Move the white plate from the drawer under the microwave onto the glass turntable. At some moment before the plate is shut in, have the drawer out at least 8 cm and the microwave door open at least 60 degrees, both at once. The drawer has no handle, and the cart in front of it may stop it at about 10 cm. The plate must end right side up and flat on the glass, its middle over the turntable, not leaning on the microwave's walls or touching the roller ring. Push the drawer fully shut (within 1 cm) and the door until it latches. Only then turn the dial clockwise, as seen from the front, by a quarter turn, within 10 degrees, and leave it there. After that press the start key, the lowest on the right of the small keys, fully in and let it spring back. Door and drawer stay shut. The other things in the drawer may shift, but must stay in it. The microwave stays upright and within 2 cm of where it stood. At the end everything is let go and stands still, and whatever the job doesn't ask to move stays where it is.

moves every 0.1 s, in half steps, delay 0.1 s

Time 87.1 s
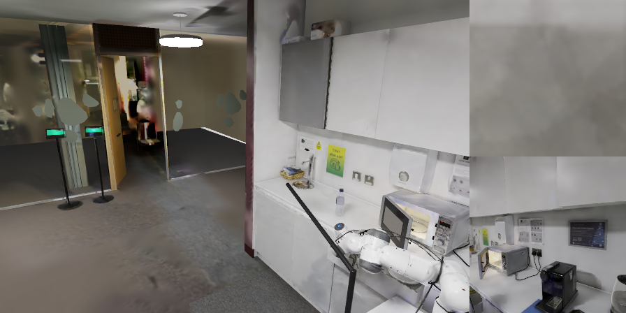C516 R712805676551582526450503587036e672708549

R495512515505498502500
R497512514
R498512512
R499508509
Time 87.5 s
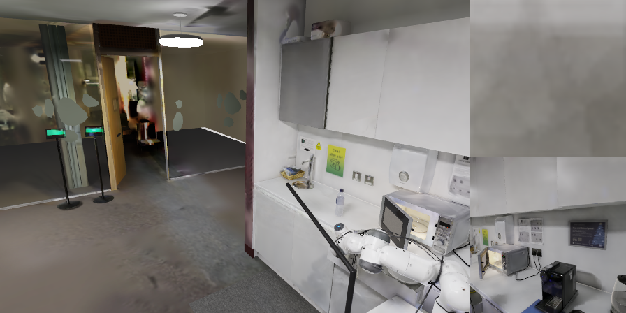C516 R712806677550582528450501586036e672708550

R500504504
hold
hold
hold
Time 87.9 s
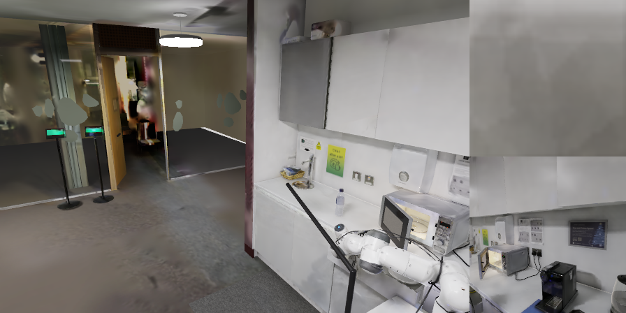C516 R712807678550582529449500586036e672709550

hold
hold
hold
R499498498500498500464
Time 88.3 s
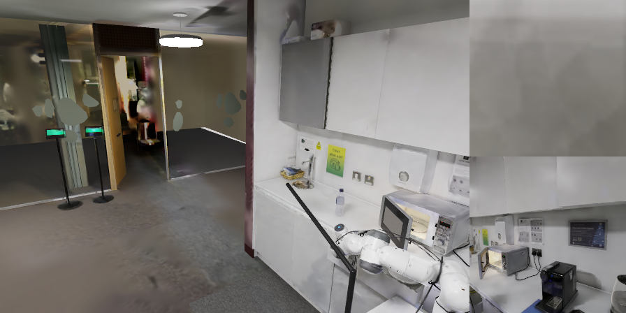C516 R712807678550582529450500586036e672709550

R499498498500498500464
R501500497498498501467
R500500496498500501476
R500500496498500501485
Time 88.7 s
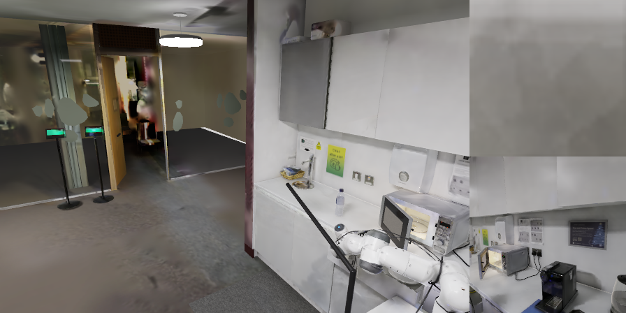C516 R712807678549582529449500586012e672709550

R500500496497500499491
R500500496497500499491
R500500496497500499491
R500500496
R500500496
R500500496
R500500496
R500500496
R500500496
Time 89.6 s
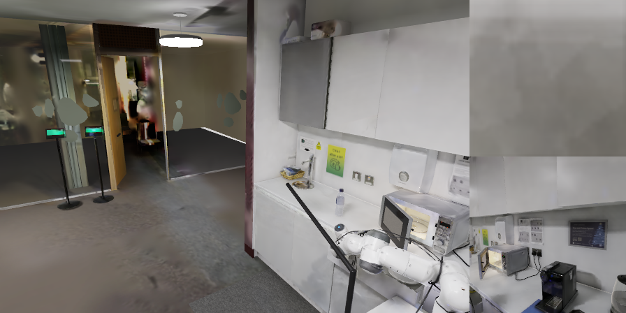C516 R712807678549582529449500586009e672709550

R500500496
hold
hold
hold
hold
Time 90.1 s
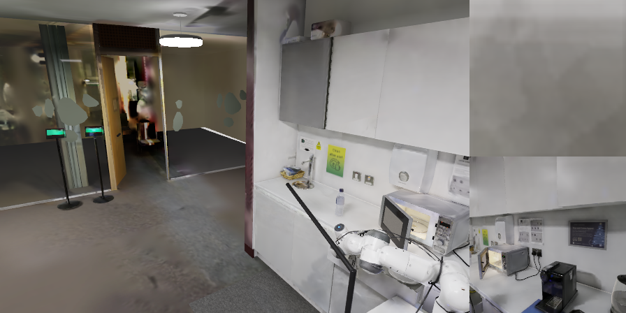C516 R712807678550582529449501586009e672709550

hold
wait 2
R497492499501496502491
R494484496499492503491
R490478491498488505491
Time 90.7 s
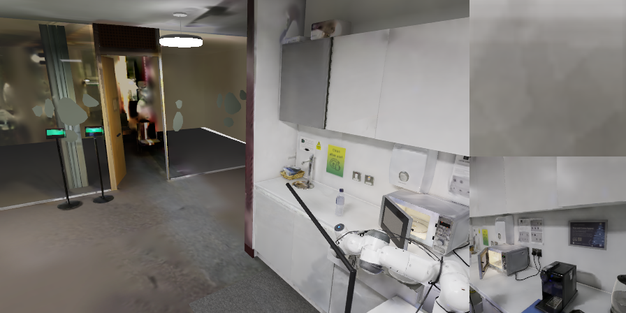C516 R712807677550582528449501586009e672709550

R487472490498486505491
R491468482497484508491
R495466476499480509491
R503468471499478509491
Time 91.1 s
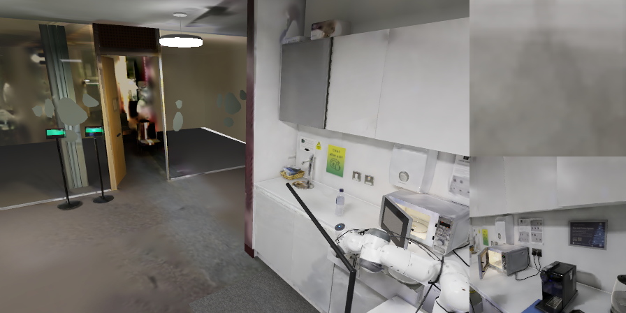C516 R711806675548584527445504583009e671706549

R511472463500478506491
R516474459500480506491
R519476456502482506491
R521476457504484505491
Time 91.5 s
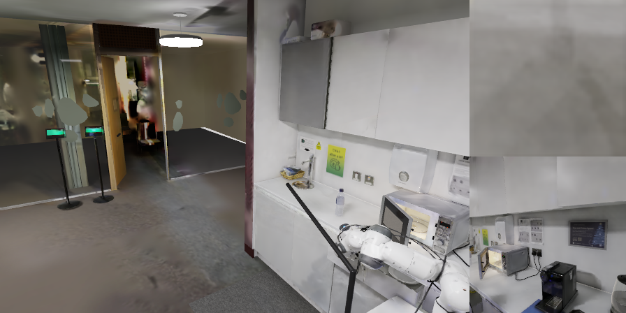C516 R712805669544586528438506579009e670699546

R521474457503486503491
R515474472505488502491
R514474477505488502491
R512474482508488503491
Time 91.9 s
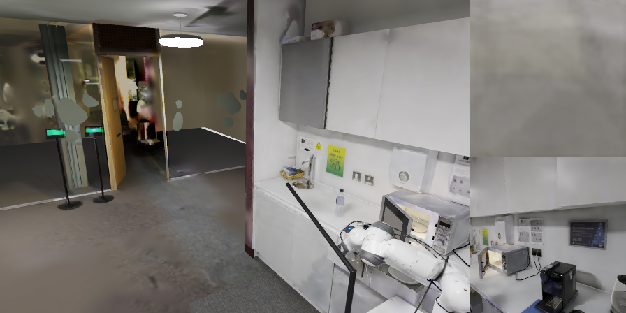C516 R715805662542586528435507576009e670694544

R515476483508490503491
R511476489508492503491
R509478490507492501491
R508480493507492501491
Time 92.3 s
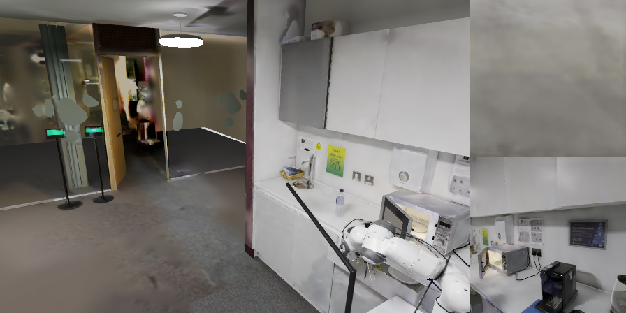C516 R717805658541587529433507574009e670690543

R508480493507492501491
R508480493507492501491
R510480492507492501491
R509482494507494501491
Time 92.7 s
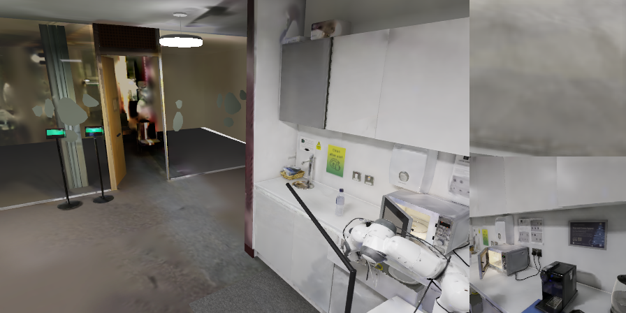C516 R718804656540587529431508572009e670688542

R506482500508494503491
R504482505508496503491
R501482508508496503491
R502482510507496501491
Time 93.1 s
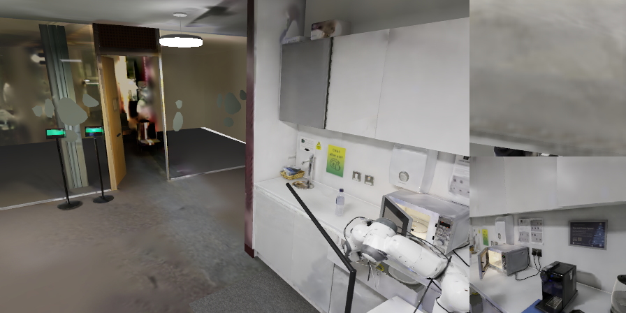C516 R719804654540587529431508572009e671687542

R500484511509496501491
R501484513507496501491
R502486510506496500491
R501490508
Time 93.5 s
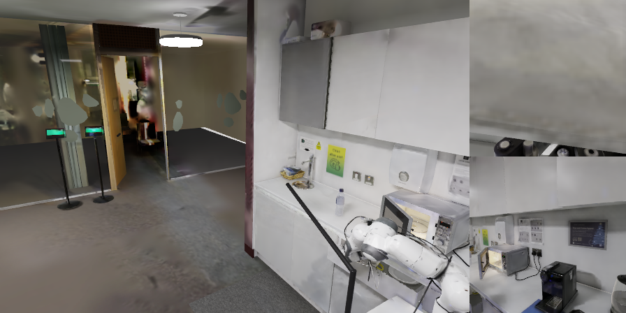C516 R719803654539587531430506571009e671686541

R502494506
hold
hold
hold
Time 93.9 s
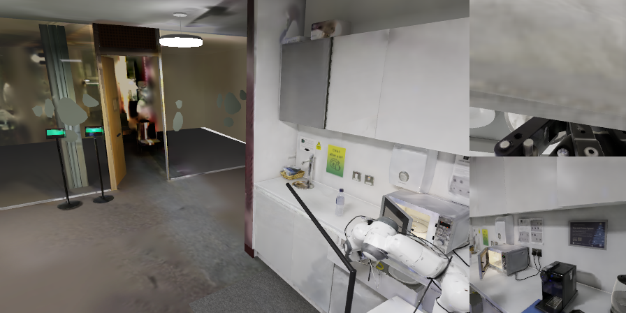C516 R719802655538586533429505570009e671685542

hold
Re519482514
Re538462526
Re557444535
R499498498500504504491e566436536
R499494498500504506491
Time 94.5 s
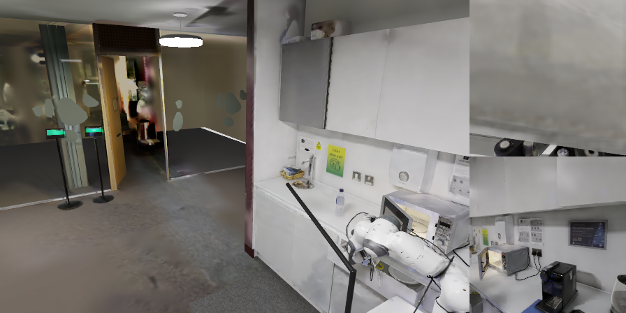C516 R719803656540585534428506569009e674683544

R496492495500504504491
R493498494
R493506492
R496512495
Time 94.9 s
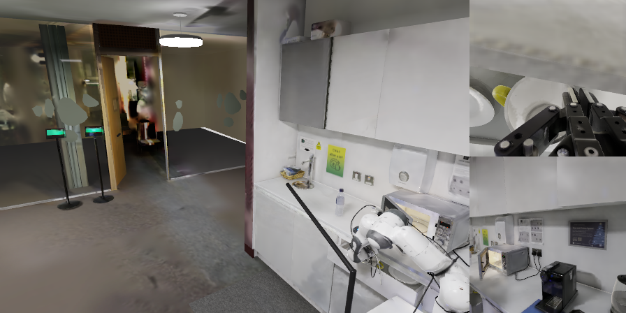C516 R720800656537587533429503571009e681675547

R504510499
R508506503
R509502505
R507502508
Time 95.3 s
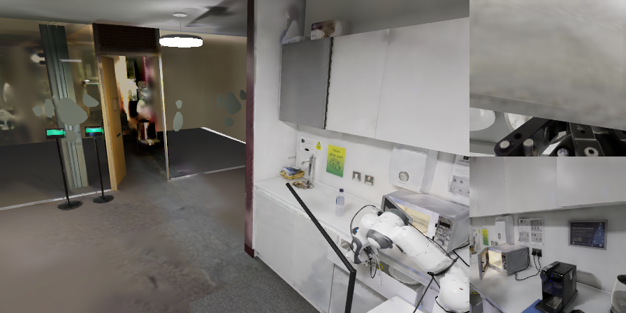C516 R718802654537587532429504571009e681675547

R507502508
R507500508
R504498509
R501496508
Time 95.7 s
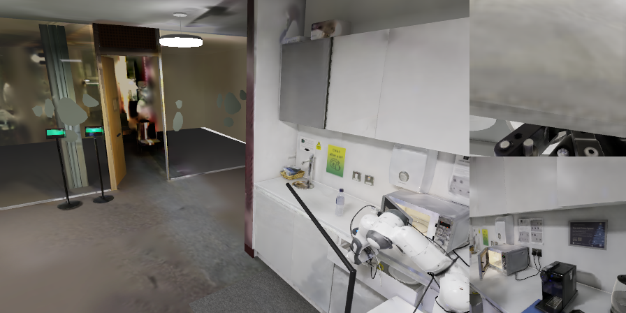C516 R719802654538587532429505571009e681676547

R499498507
R497498503
hold
hold
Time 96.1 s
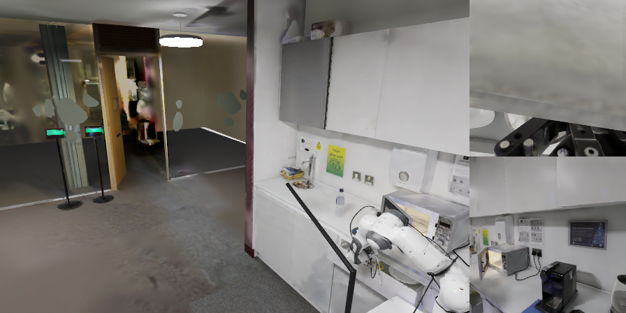C516 R719802656539586533429505570009e680677547

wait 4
R507500486498498501491
R513500473498494501491
R519498462497490499491
R522494452496486500491
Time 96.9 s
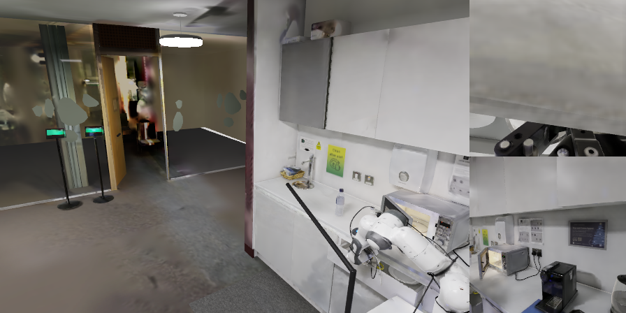C516 R720802655539586533429505570009e680677547

R520490447496484500491
R516486444494482502491
R513484445495482504491
R509484447494482507491
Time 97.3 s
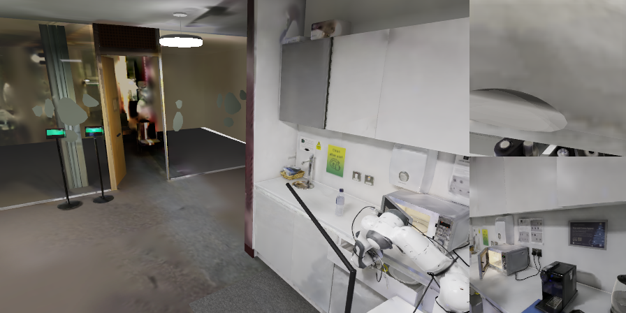C516 R725803650540585534426508567009e680675546

R503486449495482509491
R501488450496482510491
R500490452496482510491
R499492460496484510491
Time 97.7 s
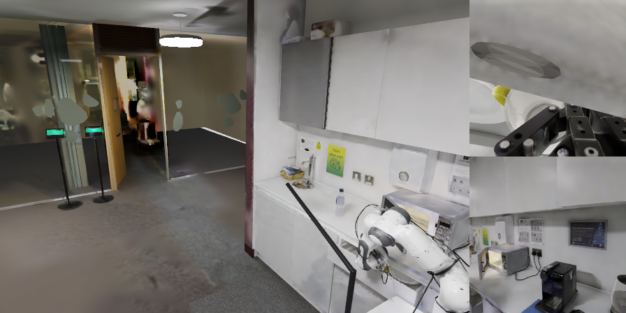C516 R728802644538585535423508563009e683671545

R497490465496484510491
R494490470496486512491
R493490471498486512491
R493488473498486512491
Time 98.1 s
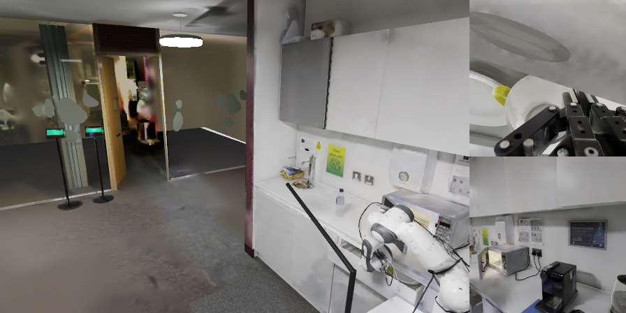C516 R729802641535586536420508560009e686668546

R492488475497486510491
R488488481497488510491
R486488486499490509491
R485488491499490509491
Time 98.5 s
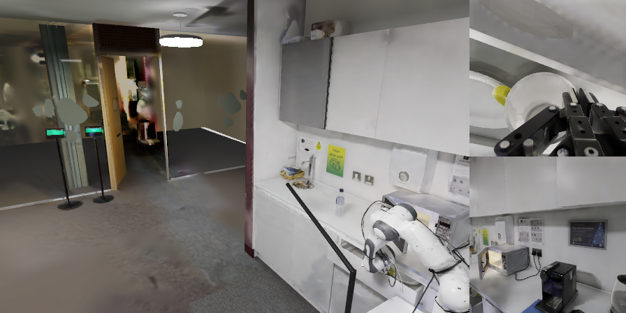C516 R730802638533587536419507558009e689666546

R484490491499492507491
R486490493499492507491
R489490494500494506491
R492490497500496504491
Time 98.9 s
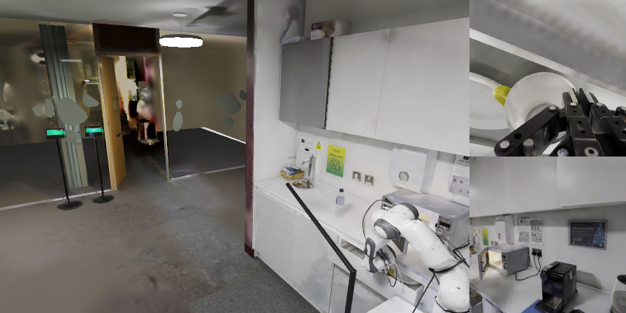C516 R729802638531588537417506556009e690664546

R497494497
hold
hold
R500506500
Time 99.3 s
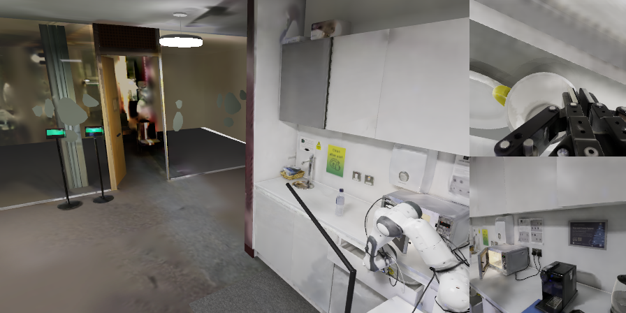C516 R728800637529588537416504554009e693662546

R500506500
R503504501
R503504503
R503504503
R503504503
R503504503
R503504503
R503502503
R501502504
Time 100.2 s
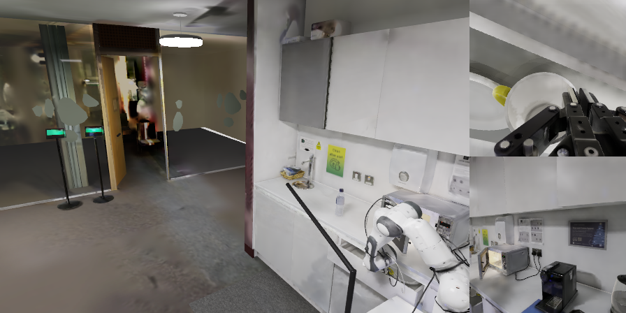C516 R728801637529589537416505554009e693662546

R500500504
R500498504
R500498504
hold
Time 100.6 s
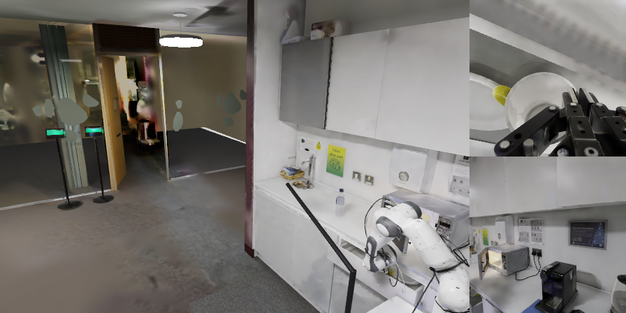C516 R728801637529588537416505554009e692662546

hold
hold
hold
hold
hold
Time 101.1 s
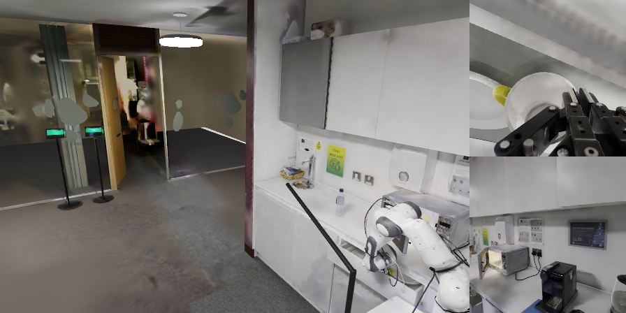C516 R729801637529588537416505554009e692662546

hold
R499498492501496502491
R503496486501492504491
R504494479504488505491
R505492474505486507491
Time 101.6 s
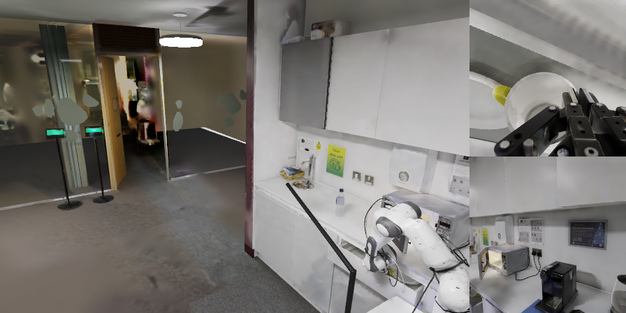C516 R729801637529588538416505554009e693662546

R505490470504482509491
R504488468504480511491
R502484467505480513491
R500480468505480513491
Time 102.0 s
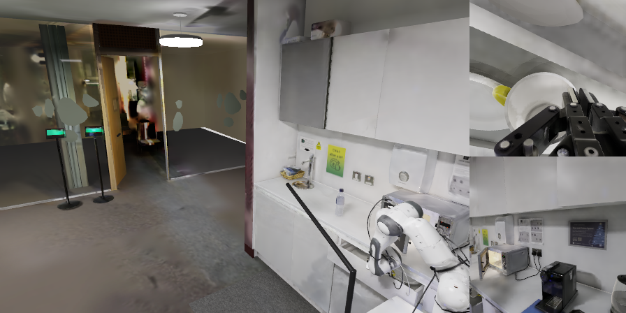C516 R731802635527587541414503550009e695662548

R496480474503482512491
R491480473503484512491
R490480474503484512491
R491480471503482512491
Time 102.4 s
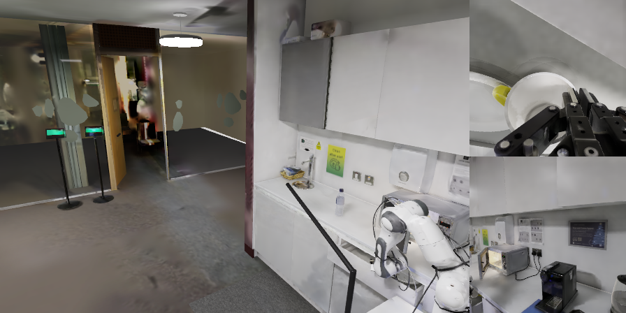C516 R733801632521587544411499545009e702659550

R493482471504482511491
R491486473502486510491e538480498
R489490478501488508491e523486497
R487490484501494508491
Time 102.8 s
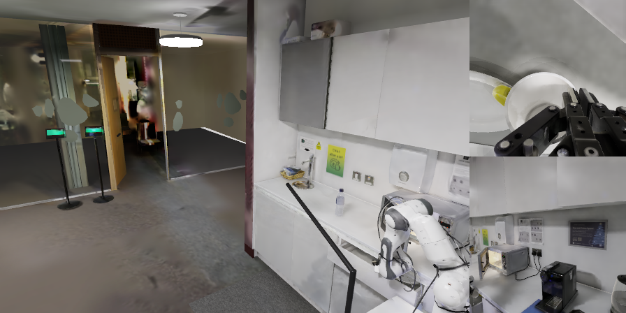C516 R734801630516587546408496539009e707658552

R486490486502496506492
R484490487502498506491
R484490487502498506492
R484490487502498506491
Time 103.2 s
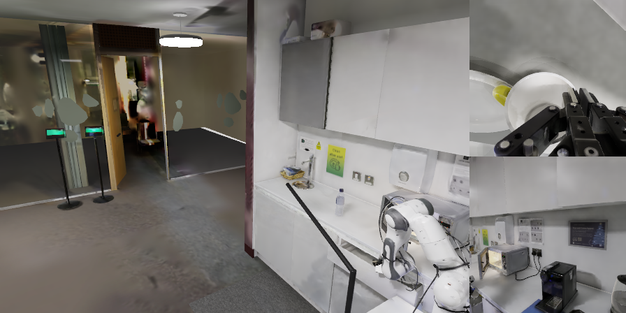C516 R734801630515588546408495538009e707658552

R487492488
R487492490
R491494493
R495496498
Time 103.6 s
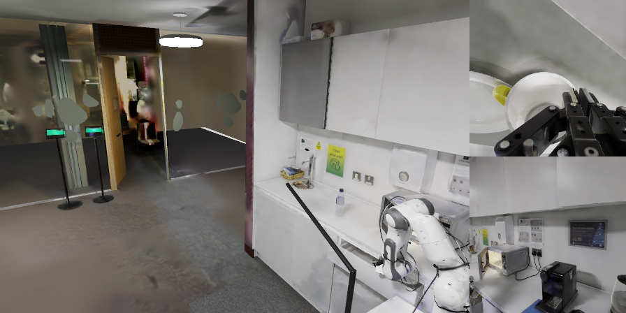C516 R732800628513587547407494537009e708657551

R496496500
R499498503
hold
hold
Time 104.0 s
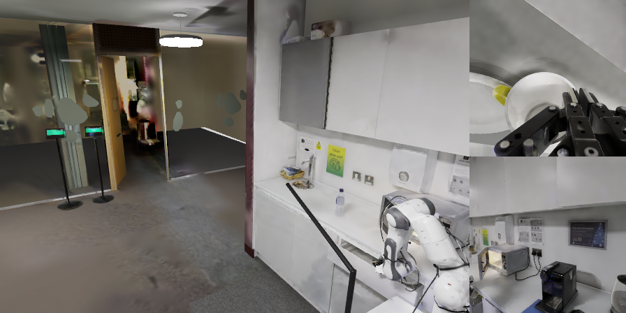C516 R732799628512588547407493537009e708657551

R501500504
R501500504
R501500504
R501500504
R501502504
R501502504
R501502504
R500504504
R496502506501502502492
R494502507
R492500507501504504492
R490500506501506504492
R490498506500508504492
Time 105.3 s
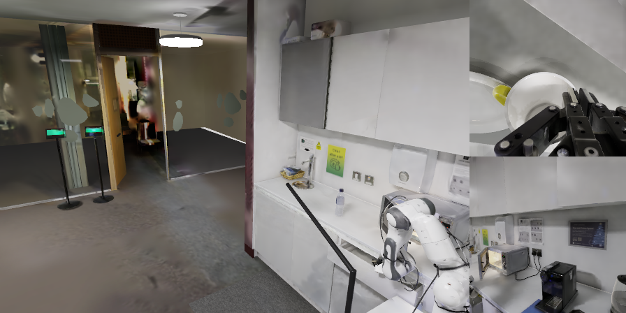C516 R731799629511587547408492537009e708656551

R488498507500508506492
R488498507500508506492
R488498507500508506492e492500497
R487498505500508504492e490500496
